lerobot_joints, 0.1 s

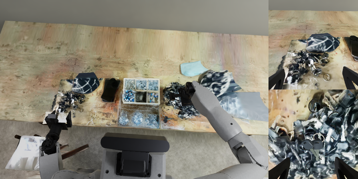R joints -32 -53 51 97 28 -23 81, 525 -285 79, -1 4 -100, 98 19 0, 69. L joints -41 8 29 -127 19 21 19, 367 427 174, 94 -2 -34, -1 -100 3, 89. Camera 73 3 1331, 37 2 -93, 7 -100 1
{"right_j1.pos": -32.2, "right_j2.pos": -52.8, "right_j3.pos": 51.4, "right_j4.pos": 96.6, "right_j5.pos": 27.5, "right_j6.pos": -22.9, "right_j7.pos": 80.7, "right_grip.pos": 76, "left_j1.pos": -41.0, "left_j2.pos": 8.5, "left_j3.pos": 29.1, "left_j4.pos": -126.7, "left_j5.pos": 19.3, "left_j6.pos": 21.3, "left_j7.pos": 18.9, "left_grip.pos": 99}

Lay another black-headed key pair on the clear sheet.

{"right_j1.pos": -31.6, "right_j2.pos": -52.2, "right_j3.pos": 51.6, "right_j4.pos": 95.5, "right_j5.pos": 27.8, "right_j6.pos": -22.5, "right_j7.pos": 79.4, "right_grip.pos": 77, "left_j1.pos": -41.0, "left_j2.pos": 8.5, "left_j3.pos": 29.1, "left_j4.pos": -126.7, "left_j5.pos": 19.3, "left_j6.pos": 21.3, "left_j7.pos": 18.9, "left_grip.pos": 99}
